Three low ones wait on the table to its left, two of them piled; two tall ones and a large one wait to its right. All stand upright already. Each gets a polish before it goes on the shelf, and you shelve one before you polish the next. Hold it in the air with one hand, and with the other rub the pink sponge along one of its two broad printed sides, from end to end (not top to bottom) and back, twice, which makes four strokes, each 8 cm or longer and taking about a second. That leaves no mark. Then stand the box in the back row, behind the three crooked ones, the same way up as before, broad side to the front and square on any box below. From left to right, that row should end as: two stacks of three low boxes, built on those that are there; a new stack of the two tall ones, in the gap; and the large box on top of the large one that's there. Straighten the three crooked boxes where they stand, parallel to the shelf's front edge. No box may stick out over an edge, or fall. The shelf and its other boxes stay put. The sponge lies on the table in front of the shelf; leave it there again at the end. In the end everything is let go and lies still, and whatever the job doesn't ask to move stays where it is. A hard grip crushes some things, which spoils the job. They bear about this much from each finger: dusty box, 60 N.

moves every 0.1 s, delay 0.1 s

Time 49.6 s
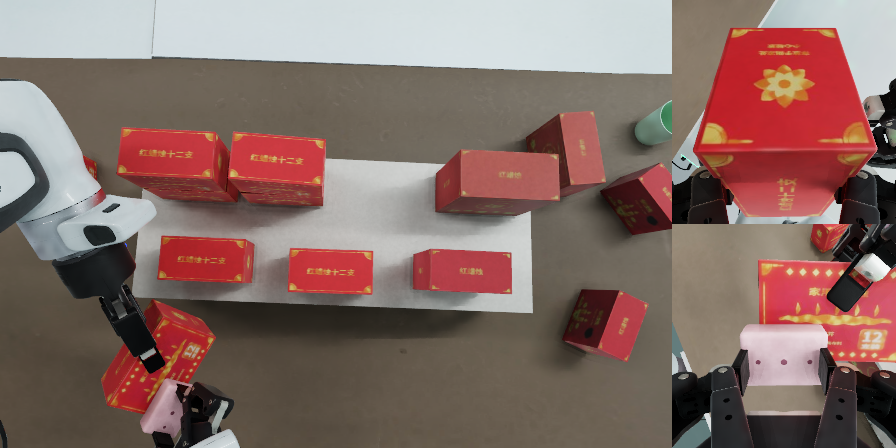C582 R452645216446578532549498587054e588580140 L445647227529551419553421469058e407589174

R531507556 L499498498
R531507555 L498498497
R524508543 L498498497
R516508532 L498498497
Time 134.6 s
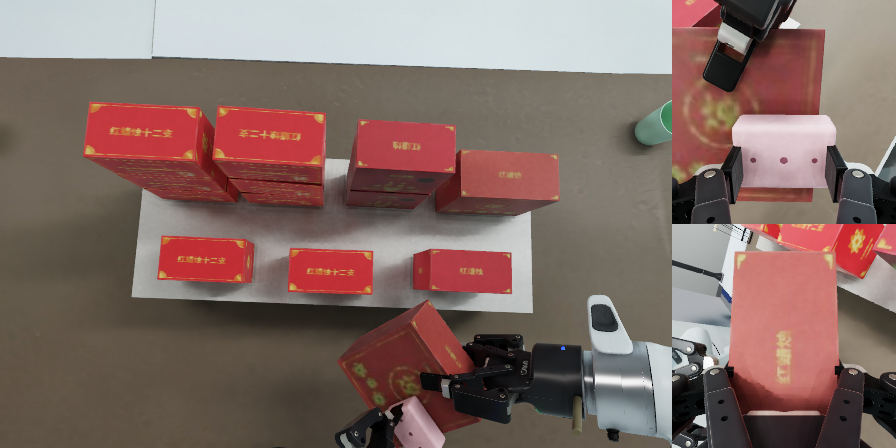C582 R532638227416554501551578537062e607581110 L530638206551578536558500419054e402581114

R498498499 L496507501
L484508517
L474508529
L462509544
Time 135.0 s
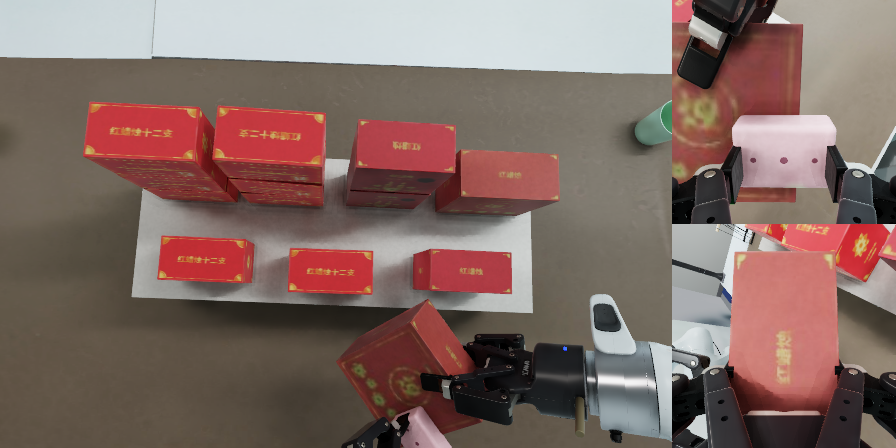C582 R532637227416554501551578537062e607581110 L529637208551578537558500419054e401581114

R499502498 L455511552
R499503497 L454514552
R499503498 L459516547497499501490
R500503499 L471515534497500500490
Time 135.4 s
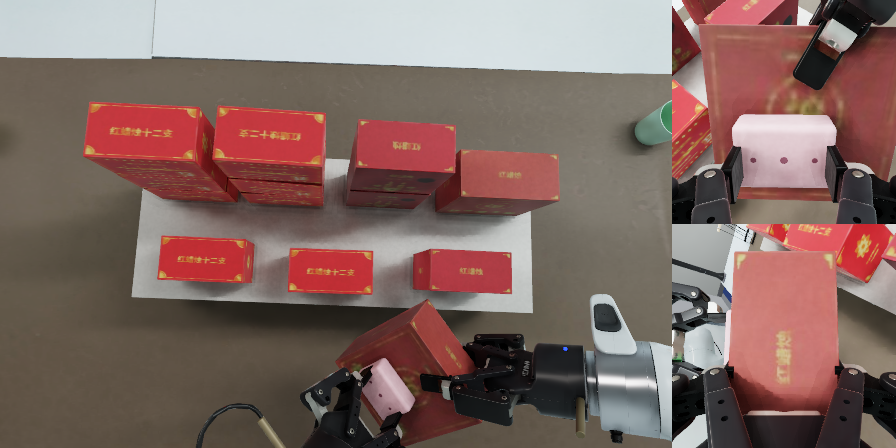C582 R531637227416554501550578537062e607581110 L516637224550577539560502420054e400581116

R500503499 L480514523496501500490
R500503500 L494513507496501500490
R501502500 L503512494496501500490
R501502501 L516510477497501500490
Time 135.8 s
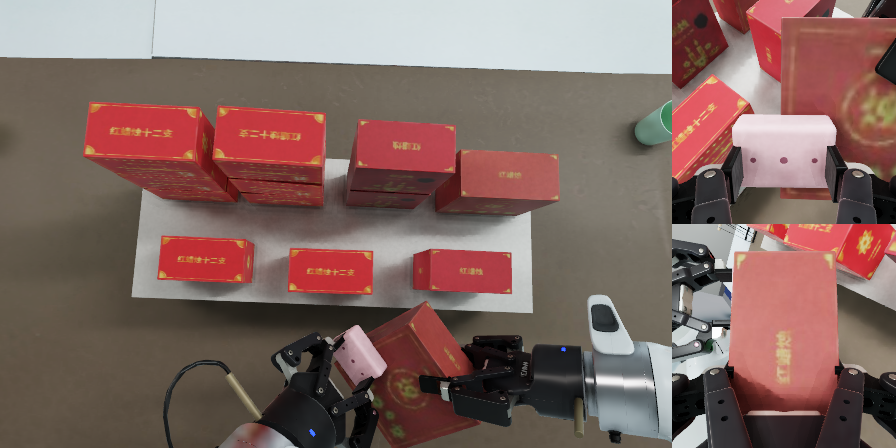C582 R531638226416554500550578536062e607581110 L511638230549578539560502420054e400580118

R501501502 L526509464497501499490
R501500502 L536508451497500499490
R501497503 L541507442
R500495504 L541506440
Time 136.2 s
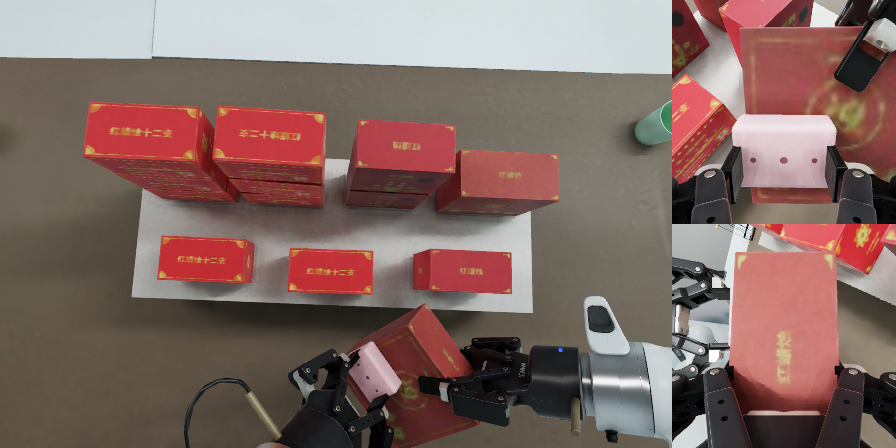C582 R532639226416554499550579535062e607581110 L519638221550578537559500419054e400581116

R500494504 L538507442
R499493505 L529508455
R499493504 L520508468
R499495504 L507508487
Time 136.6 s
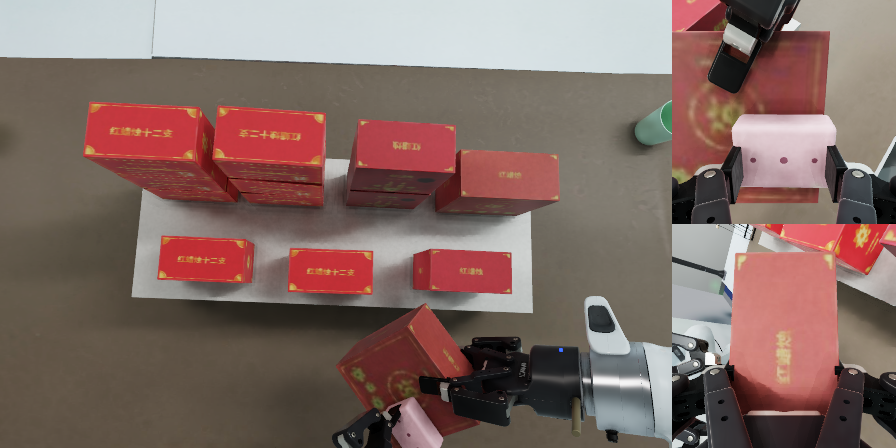C582 R531638226416554500550579537062e607581110 L529638206551578536558499419054e401582113

R500497503 L496508501
L484508518
L474509530
R500503500 L463510544
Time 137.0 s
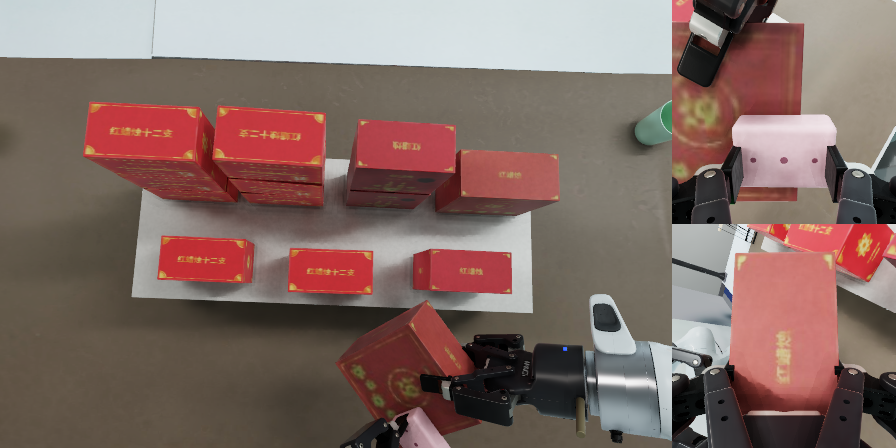C582 R531637227416554501550578538062e607581111 L529637207552577537559500419054e401581113

R500504498 L457512552
R499505496 L456514552
R500504496 L461514546497500501490
R500504496 L473512533497500500490
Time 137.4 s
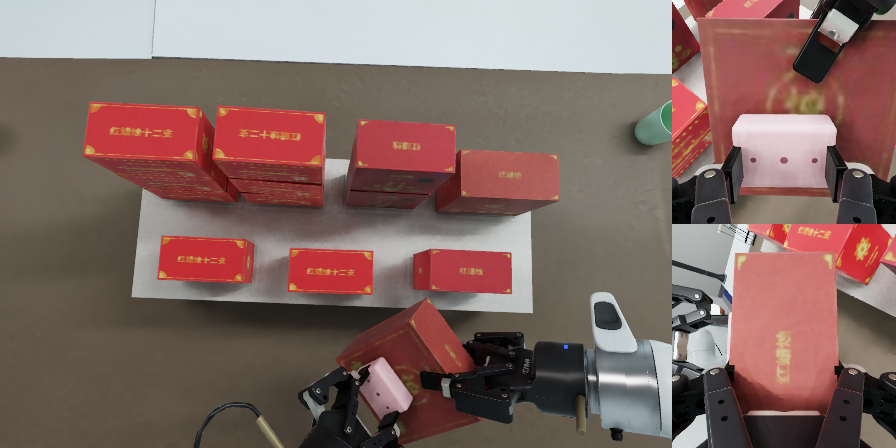C582 R531637228416554501550578537062e607581111 L515637224550577539560502420054e400581116

R500503496 L482511522496501500490
R501503497 L487502505496501500490
R501502498 L488492493497501500490
R502495505 L489480479497501499490
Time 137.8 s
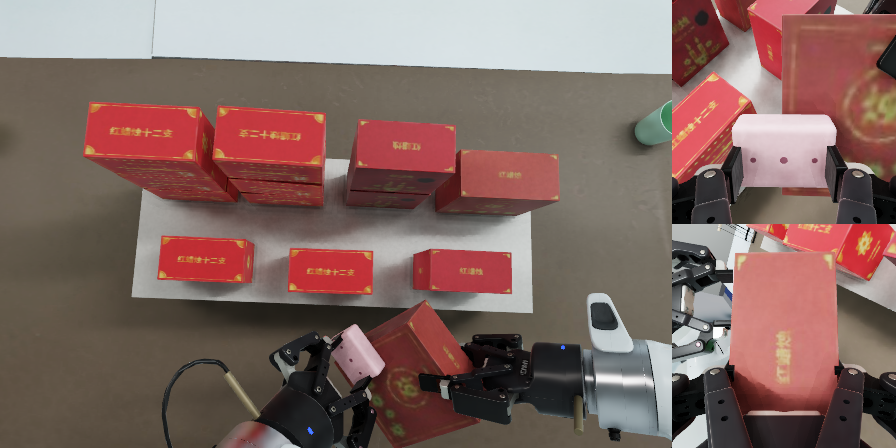C582 R531637227416554500550579536062e607581111 L510638230549578538560502420054e399581117

R504488511 L488469469
R513474520505495495490 L488471459
R522462527509490491490 L489477454497500498490
R536455533514484485490 L497497456494501499490
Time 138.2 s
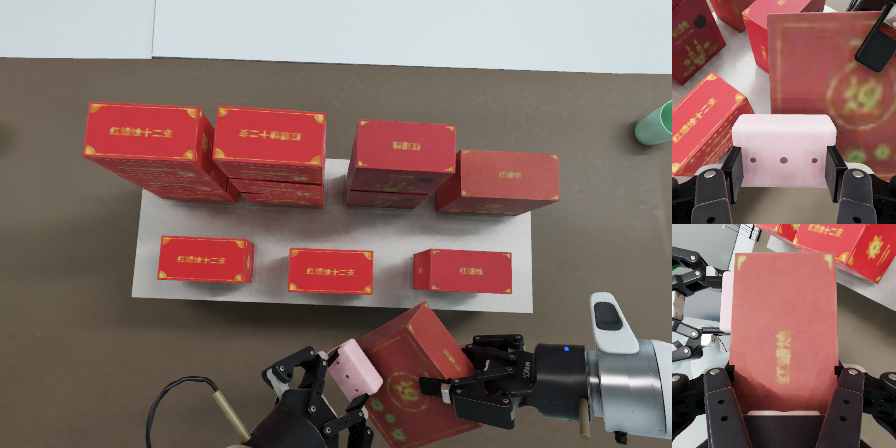C582 R531633227416554498549578540062e607581112 L509632225549579537558502419054e397581114

R546452538517481482490 L504516460491503499490
R550457549520479481490 L517541470486506500490
R550463559521478481490 L527558477482508501490
R547473572522476481490 L537571487480509503490
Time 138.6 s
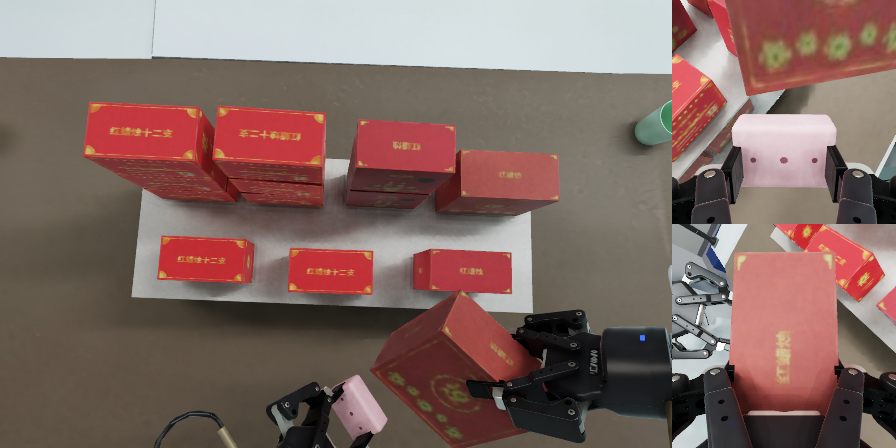C582 R543614234426567493548560564062e607579122 L512637213550582527554495416054e396582114

R544481582523475482490 L546577494480510505490
R540488590523474482490 L553578497481508507490
R537492595523474483490 L559574498482507507490
R535496596524474484490 L562570495485505509490
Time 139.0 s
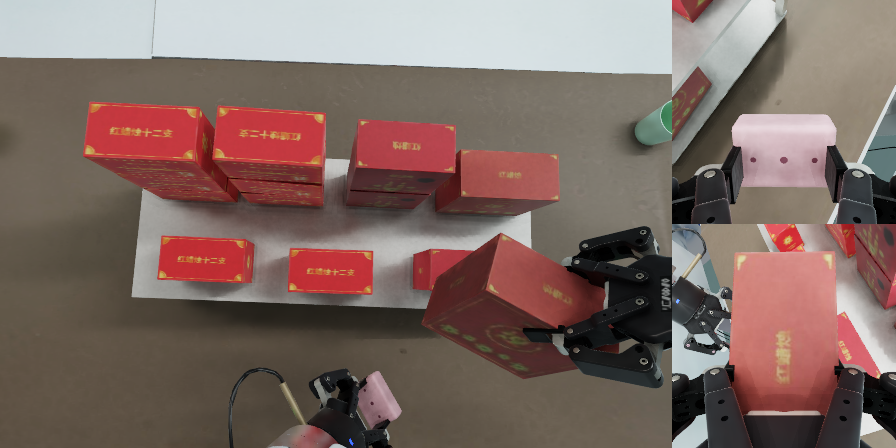C582 R552606253438578493536536586062e604579142 L522661211544589508548484414054e405580130

R534499596524474485490 L562568494487502512490
R531506588522476487490 L563565491490499515490
R530511580520478488490 L564563488492497516490
R526518564515484490490 L562562485494495518490
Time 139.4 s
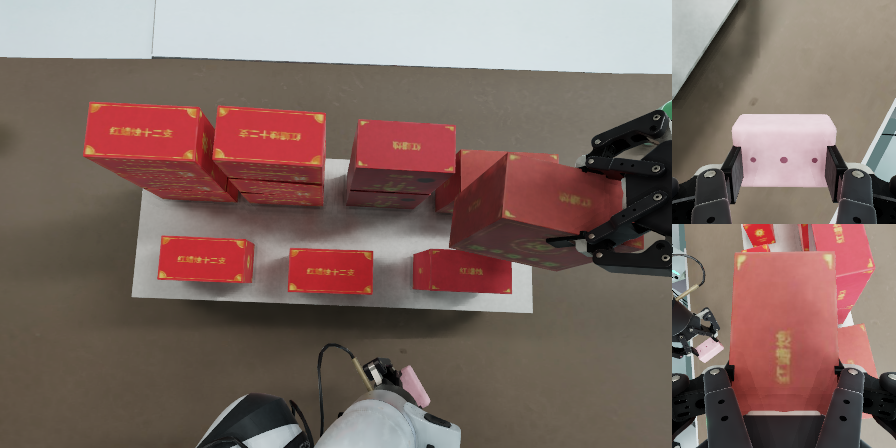C582 R557606275446584497514513598062e601584164 L538683207530595499549484414054e421584150

R524522551512489492490 L559562483496493520490
R521523535508494493490 L549558485498492520490
R519521525506497494490 L541554489499492520490
R518517519505499494490 L529544495500493515490
